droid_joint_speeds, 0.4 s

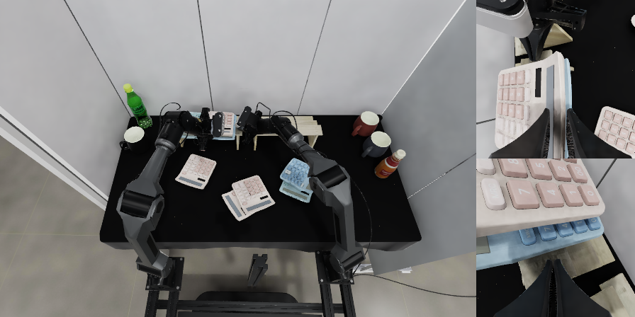R joints 25 126 -110 30 38 -61, 505 16 131, 45 59 -67, 88 -42 22, 0. L joints -18 102 -100 -17 61 89, 428 114 214, 38 -41 -83, -88 9 -46, 13. Camera -128 41 985, 50 -1 -87, -3 -100 -1

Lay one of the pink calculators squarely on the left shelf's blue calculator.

[0.00, 0.00, 0.00, 0.00, 0.00, 0.01, 1.00, 0.04, 0.11, -0.11, -0.08, 0.00, 0.14, 1.00]
